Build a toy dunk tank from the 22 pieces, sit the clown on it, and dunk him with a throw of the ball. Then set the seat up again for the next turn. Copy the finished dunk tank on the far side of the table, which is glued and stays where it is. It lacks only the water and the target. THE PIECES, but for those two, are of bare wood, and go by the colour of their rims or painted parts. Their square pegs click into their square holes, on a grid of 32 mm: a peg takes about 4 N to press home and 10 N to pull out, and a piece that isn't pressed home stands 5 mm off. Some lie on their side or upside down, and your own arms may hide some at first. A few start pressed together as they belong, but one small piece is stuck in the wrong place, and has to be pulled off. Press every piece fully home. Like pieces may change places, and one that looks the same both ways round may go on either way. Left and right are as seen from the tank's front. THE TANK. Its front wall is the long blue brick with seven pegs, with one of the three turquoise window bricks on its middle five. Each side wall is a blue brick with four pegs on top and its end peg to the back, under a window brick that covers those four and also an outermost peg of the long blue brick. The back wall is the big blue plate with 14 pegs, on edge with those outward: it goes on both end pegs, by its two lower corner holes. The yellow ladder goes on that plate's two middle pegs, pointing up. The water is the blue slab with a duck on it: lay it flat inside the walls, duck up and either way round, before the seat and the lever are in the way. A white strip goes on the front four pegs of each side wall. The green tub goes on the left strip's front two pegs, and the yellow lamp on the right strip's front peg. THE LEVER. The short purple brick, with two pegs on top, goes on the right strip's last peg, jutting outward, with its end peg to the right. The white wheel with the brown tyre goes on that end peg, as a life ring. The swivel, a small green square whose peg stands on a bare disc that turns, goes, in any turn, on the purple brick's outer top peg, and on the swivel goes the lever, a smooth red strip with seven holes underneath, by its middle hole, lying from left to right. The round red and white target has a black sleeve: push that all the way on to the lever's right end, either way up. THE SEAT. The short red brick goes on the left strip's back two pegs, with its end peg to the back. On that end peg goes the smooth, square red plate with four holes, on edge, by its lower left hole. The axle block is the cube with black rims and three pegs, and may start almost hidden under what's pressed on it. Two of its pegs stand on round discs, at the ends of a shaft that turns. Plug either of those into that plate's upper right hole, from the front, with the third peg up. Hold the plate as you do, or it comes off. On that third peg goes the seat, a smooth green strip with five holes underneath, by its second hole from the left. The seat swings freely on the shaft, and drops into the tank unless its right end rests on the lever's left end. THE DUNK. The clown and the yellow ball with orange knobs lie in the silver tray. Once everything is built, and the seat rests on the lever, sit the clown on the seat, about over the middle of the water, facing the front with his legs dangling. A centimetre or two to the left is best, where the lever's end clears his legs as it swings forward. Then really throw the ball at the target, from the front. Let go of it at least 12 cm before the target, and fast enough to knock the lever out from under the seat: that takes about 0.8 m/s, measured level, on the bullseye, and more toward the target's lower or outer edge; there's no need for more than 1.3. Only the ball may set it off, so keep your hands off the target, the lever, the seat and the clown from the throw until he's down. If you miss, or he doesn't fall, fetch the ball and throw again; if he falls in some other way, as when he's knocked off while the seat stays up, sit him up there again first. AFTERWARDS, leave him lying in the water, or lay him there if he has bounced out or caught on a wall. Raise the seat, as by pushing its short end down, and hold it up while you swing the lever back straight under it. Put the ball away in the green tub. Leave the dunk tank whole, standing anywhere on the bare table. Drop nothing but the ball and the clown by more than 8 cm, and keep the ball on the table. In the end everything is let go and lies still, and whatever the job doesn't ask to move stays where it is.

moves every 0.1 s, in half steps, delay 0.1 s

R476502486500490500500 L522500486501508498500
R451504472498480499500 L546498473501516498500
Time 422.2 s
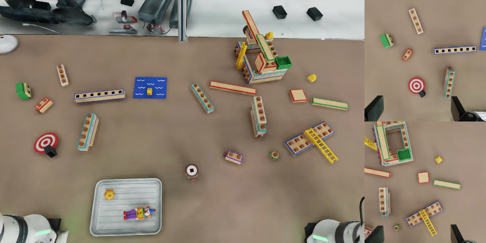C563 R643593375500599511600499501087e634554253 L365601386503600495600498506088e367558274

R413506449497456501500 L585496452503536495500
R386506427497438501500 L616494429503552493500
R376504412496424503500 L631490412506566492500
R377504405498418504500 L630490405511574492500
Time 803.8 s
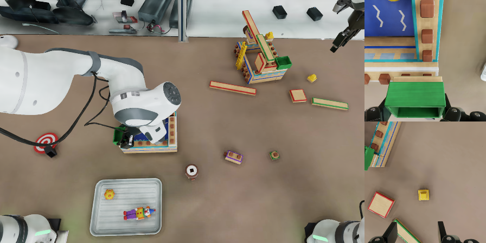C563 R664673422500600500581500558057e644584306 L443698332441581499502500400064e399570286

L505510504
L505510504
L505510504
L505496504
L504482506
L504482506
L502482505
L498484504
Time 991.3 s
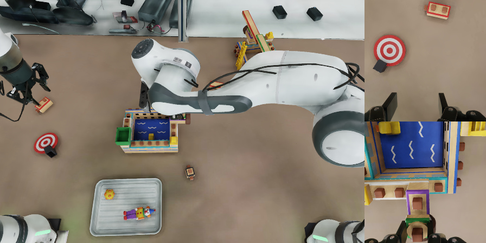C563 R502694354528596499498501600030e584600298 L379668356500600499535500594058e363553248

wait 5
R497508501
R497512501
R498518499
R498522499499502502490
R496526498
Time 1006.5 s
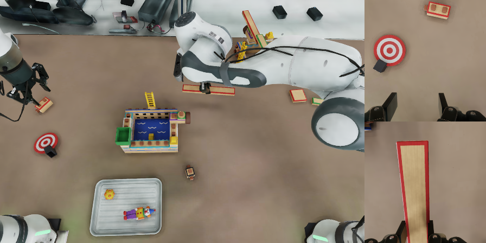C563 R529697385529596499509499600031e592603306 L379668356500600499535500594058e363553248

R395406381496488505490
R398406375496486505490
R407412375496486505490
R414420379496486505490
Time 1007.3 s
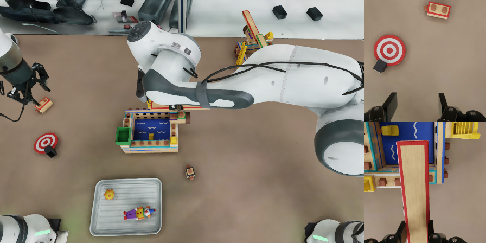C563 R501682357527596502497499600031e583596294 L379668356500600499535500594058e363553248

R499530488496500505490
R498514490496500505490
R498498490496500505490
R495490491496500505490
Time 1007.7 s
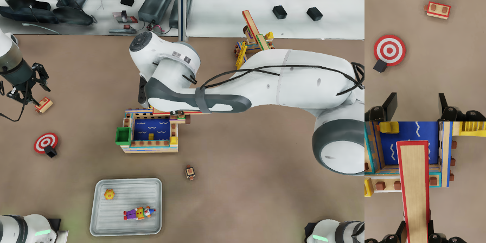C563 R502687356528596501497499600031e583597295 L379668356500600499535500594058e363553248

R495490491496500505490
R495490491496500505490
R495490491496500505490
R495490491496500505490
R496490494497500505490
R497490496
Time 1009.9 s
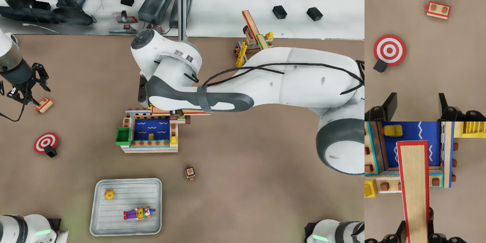C563 R502686355526597500498500600031e584595295 L379668356500600499535500594058e363553248

hold
hold
hold
hold
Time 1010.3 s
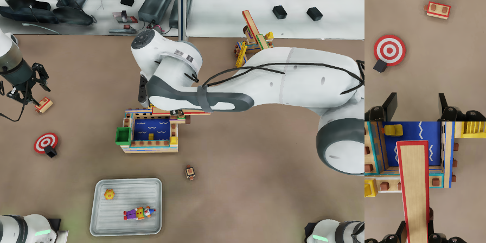C563 R502686355526597500497501600031e584595295 L379668356500600499535500594058e363553248

R498504499
R499510497499500497490
R499510497
R498508499
R498508499
R498506499
R498506499
R496506498
R496506498
R496506498
R496506498
R496506498
R496506498
R496506498
R497506501
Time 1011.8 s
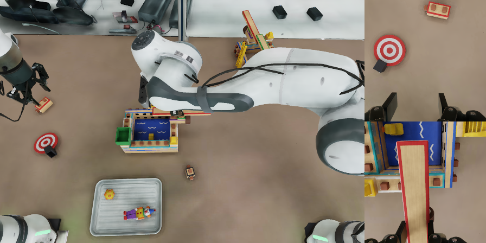C563 R502687354526596500497501600031e584595295 L379668356500600499535500594058e363553248

R497504501
R498500504
R498498504
R496498505
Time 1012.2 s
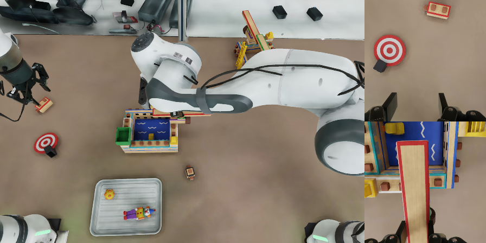C563 R502688354527596500497501600031e583596295 L379668356500600499535500594058e363553248

R496498505
R496502505
R496506503
R496508503
R496512505
R496512505
R496512505
R496512505
R496512505
R496512503
R498510504
R498502504
R498496504
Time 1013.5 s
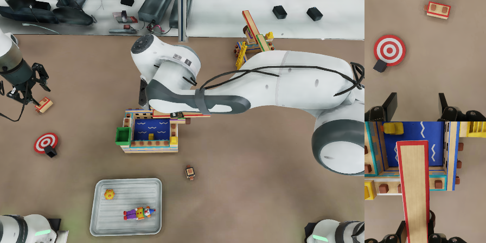C563 R502690354527596499497502600031e583597295 L379668356500600499535500594058e363553248

R498496504
R498496504
R498496504
R498496504
R498496504
R498496504
R498496504
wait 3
R497504501
R497510501
R497516501
R498522499
R498526499
R496530498
R496526498
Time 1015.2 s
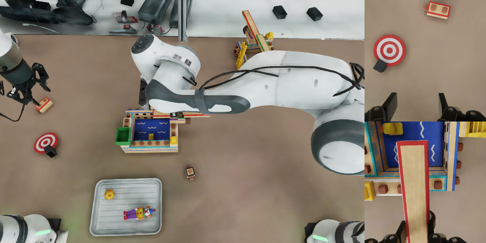C563 R502691354527596499497502600031e583597295 L379668356500600499535500594058e363553248

R496524498
R496524498
R496524498
R498518499
R497514501
R497510501
R497504501
R497504501
R497504501
R497504501
R497504501
R497504501
R497504501
R497504501
R499504502
R499504502
R499504502
R499504502
R499504502
R499504502
R499504502 L490520484496506498491
R499504502 L479538470492512494491
R499504502 L462566446484526483491
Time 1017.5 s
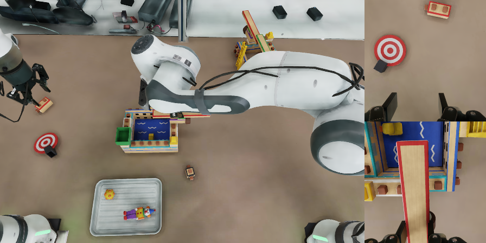C563 R502691354527596499497502600031e583597295 L379669355500600498536501593054e362553248

R499504502 L451586432476536471500
R499504502 L444600422472546462500
R499504502 L442608423469550458500
R499504502 L443612428473548460500
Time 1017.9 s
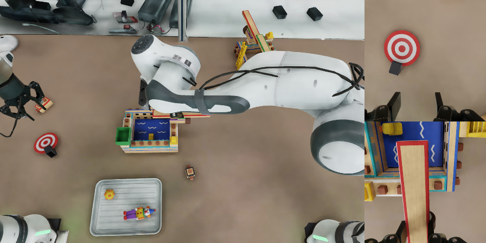C563 R502691354527596499497502600031e583597295 L372680343515598486555504584049e360554250

R499504502 L444616437475544464500
R499504502 L457610451482532478500
R499504502 L469604463486520489500
R499504502 L486586478490510497500
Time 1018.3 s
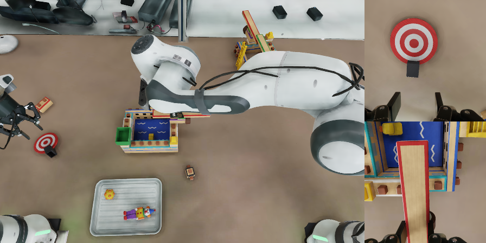C563 R502691354527596499497502600031e583597295 L365694331530591472572498570049e362555260

R499504502 L495572491495504502500
R499504502 L497550501
R499504502 L497532507
R499504502 L497522512
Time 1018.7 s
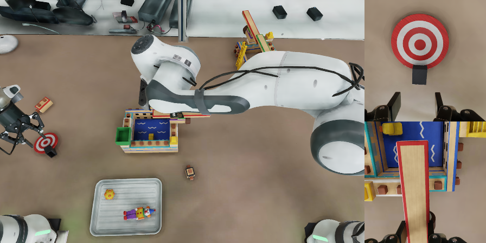C563 R502691354527596499497502600031e583597295 L365702327530590468574500567049e365556268

R499504502 L496518513
R499504502 L496518513
R499504502 L496518513
R499504502 L497518512
R499504502 L497516510
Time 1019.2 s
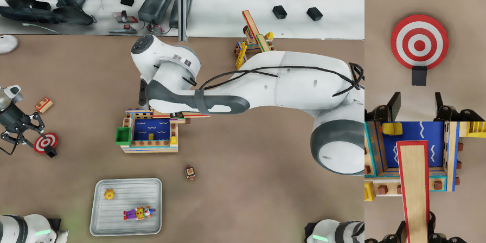C563 R502691354527596499497502600031e583597295 L365703327530590468574499568049e365556268

R499504502 L498514508
R499504502 L498510508
R499504502 L498508508
R499504502 L497506510
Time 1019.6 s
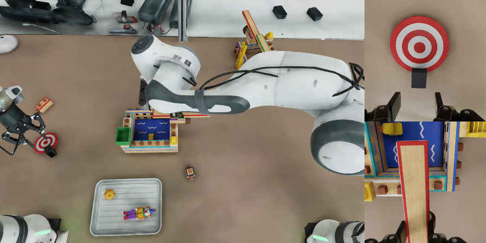C563 R502691354527596499497502600031e583597295 L365704328530590468574500568049e366556269

R499504502 L497506510
R499504502 L498506508
R499504502 L498504508
R499504502 L498504508
R499504502 L498504508
R499504502 L497504507
R499504502 L497504507
R499504502 L497502507
R499504502 L498502508
R499504502 L498502508
R499504502 L498502508
R499504502 L502520501
R499504502 L507538495501502503500
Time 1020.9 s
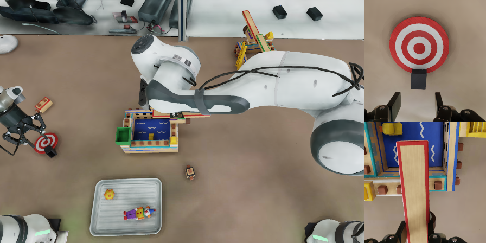C563 R502691354527596499497502600031e583597295 L365705328529590468574500568049e367557271

R499504502 L511556487
R499504502 L515564478498504504500
R499504502 L515562474498504504500
R499504502 L512554475
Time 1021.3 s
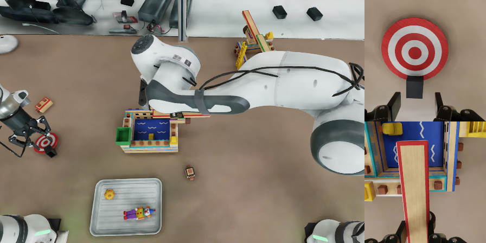C563 R502691354527596499497502600031e583597295 L366710328529590469574500567049e369558274

R499504502 L508542479
R499504502 L507532481
R499504502 L505524485
R499504502 L506516487
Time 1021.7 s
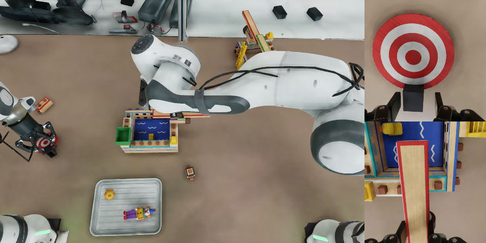C563 R502691354527596499497502600031e583597295 L368718325527591468575501566049e373561281

R499504502 L506514487
R499504502 L507514486
R499504502 L505516485
R499504502 L505516485
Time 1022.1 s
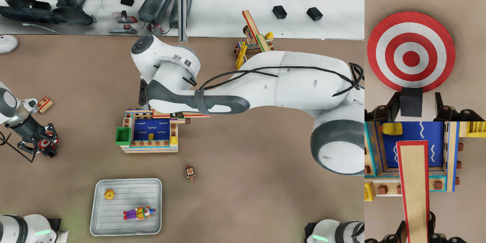C563 R502691354527596499497502600031e583597295 L369720324527591468575501566049e374562283

R499504502 L502512486
R499504502 L502508487
R499504502 L501504489
R499504502 L500500491
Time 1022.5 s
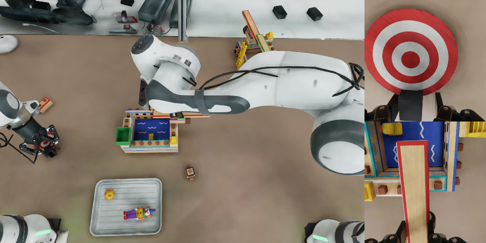C563 R502691354527596499497502600031e583597295 L369722324527591467575501566049e374562284

R499504502 L500500491
R499504502 L500500491
R499504502 L500500491
R499504502 L500500491
R499504502 L500500491
R499504502 L502500492
R499504502 L501498494
R499504502 L502496496
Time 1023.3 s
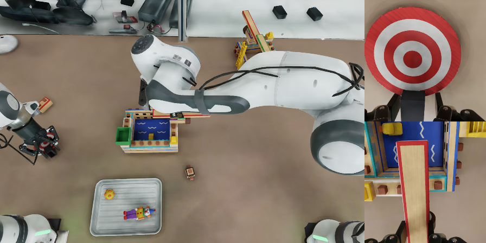C563 R502691354527596499497502600031e583597295 L369723323527591467575502566049e375562284

R499504502 L503496499
R499504502 L503496499
R499504502 L503496499
R499504502 L503496499
R499504502 L503496499
R499504502 L503496499
R499504502 L502496501
R499504502 L502494501
R499504502 L502494501500500500460
R499504502 L502494501500500500460
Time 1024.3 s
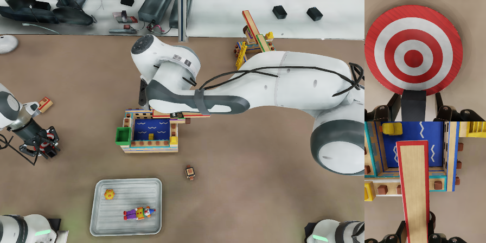C563 R502691354527596499497502600031e583597295 L369723322527591467575502566049e375562284

R499504502 L502494501500500500460
R499504502 L502494501500500500466
R499504502 L502494501500500500473
R499504502 L502494501500500500473
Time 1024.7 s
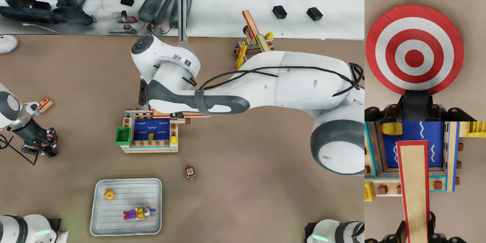C563 R502691354527596499497502600031e583597295 L369723322527591467575502566027e375562284

R499504502 L502494501500500500473
R499504502 L502494501
R499504502 L500494500
R499504502 L500494500
R499504502 L498496499
R499504502502500501524
R499504502502500501524 L497498496
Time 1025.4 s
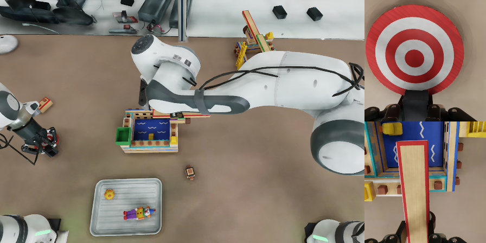C563 R502691354527596499497502600031e583597295 L370722323527591468575501566027e374562283

R499504502502500501524 L497500496
R503504499500500500516 L497500496
R506498496 L497500496
R508494497 L497500496
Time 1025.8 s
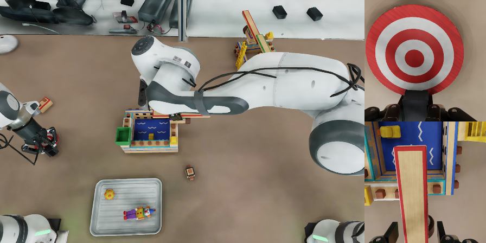C563 R501692355526597500497501600055e582598295 L370722323527591468575501566027e374562283

R508492497 L497500496
R508492497 L497500496
R508492497 L497500496
R508492497 L497500496
R508492497
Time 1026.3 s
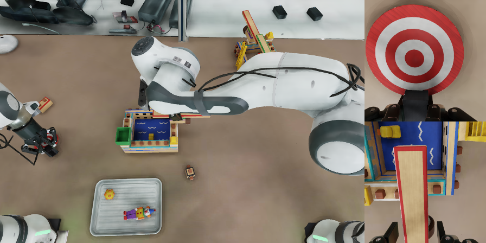C563 R501692355526597500497501600055e582598295 L370722323527591468575501566027e374562283

R508492497
R508492497 L501474498
R508492497 L500448500
R499466497 L530418508503504495490
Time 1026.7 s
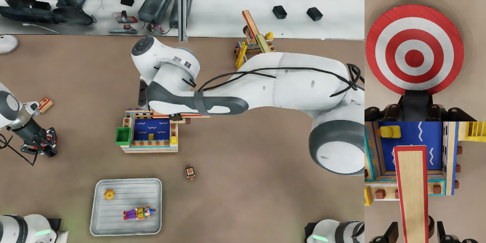C563 R501692355526597500497501600055e582598295 L369721322526591466576503565027e374561282

R492438498 L560398513505508489490
R494392499500490504500 L606396520508520479490
R494360499500478509500 L636406521511532472490
R508346497499456520500 L655420524511542468490
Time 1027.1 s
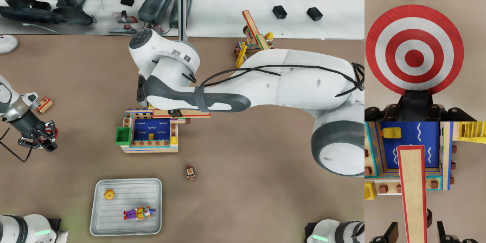C563 R500684356525597501496500600055e584595294 L377708324529589466579498561027e369557271

R527344495500438527500 L660430528513550464490
R542362491503426530469 L665434535516554457490
R553378488505422531469 L666434542519556451490
R558394481511420528472 L667434545521558448490
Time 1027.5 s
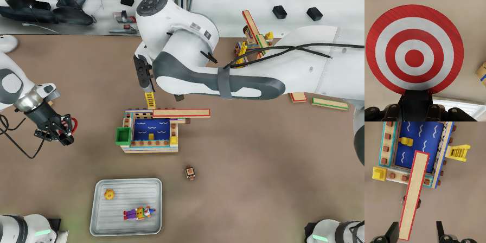C563 R499660358510599509467494594045e594581289 L399696326535586463590480539027e369555264

R556402480514420527488 L667434545522560444490
R554404480521422526500 L666434547525560443490
R553400483524422523500 L666438547528560442490
R553394486530426521500 L668444548530558441490
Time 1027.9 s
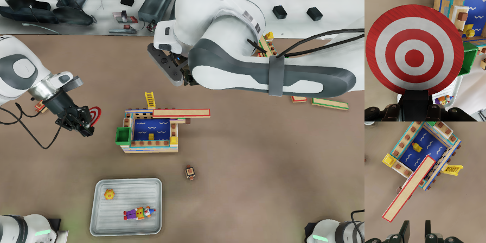C563 R504645358491598516437482576024e608566280 L418686329544581461589457512027e371555264

R552388489533432520500 L670450548530558441490
R547396494531444515500 L672454549530556441490
R543406498528454511500 L674458553532556442490
R524452501519472507500 L678458555534552443490
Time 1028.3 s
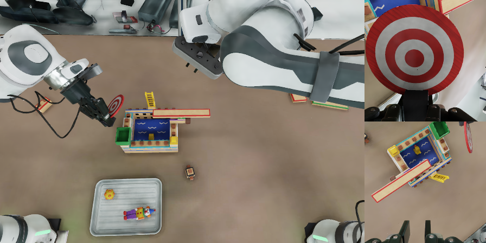C563 R510626358471593524417464542024e617557262 L443672333556572459569432475027e376556266

R506492505513484506500 L682458555534550443490
R497510505506492505500 L684456551533546445490
R495510506502494505500 L684456551532542447490
R496500505500496504500 L676460549529536454490
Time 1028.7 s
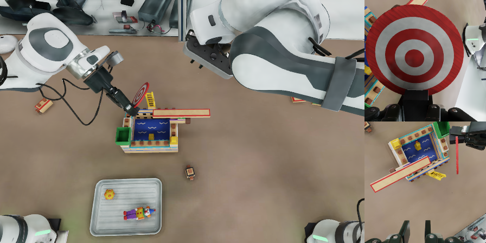C563 R512624358469591527414461533024e618555255 L465662338563564457541425448027e382558271

R493492505500496504500 L668464548526530459490
R493490505500496504500 L648472543521524466490
R493490505500496504500 L631480537515520469490
R493490505500496504500 L607490531509514476490
